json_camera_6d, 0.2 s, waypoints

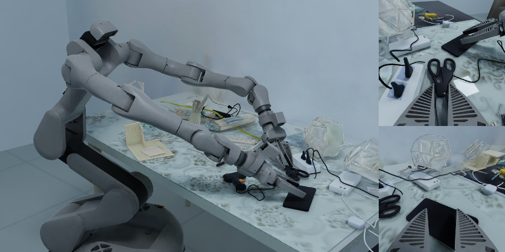R 384 224 1584, 86 46 24, 8 34 -94, 63. L 393 157 1810, 29 87 -40, -92 14 -36, 29. Camera 792, 0 -94 -34
{"right": {"position": [0.384, 0.224, 1.584], "rotation": [0.512, -0.820, -0.256, 0.083, 0.344, -0.935], "gripper": 0.063}, "left": {"position": [0.393, 0.157, 1.810], "rotation": [0.259, -0.474, -0.842, -0.922, 0.137, -0.361], "gripper": 0.029}}

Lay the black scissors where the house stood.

{"right": {"position": [0.385, 0.223, 1.584], "rotation": [0.512, -0.820, -0.255, 0.083, 0.343, -0.936], "gripper": 0.063}, "left": {"position": [0.374, 0.133, 1.802], "rotation": [0.265, -0.473, -0.840, -0.921, 0.133, -0.366], "gripper": 0.019}}
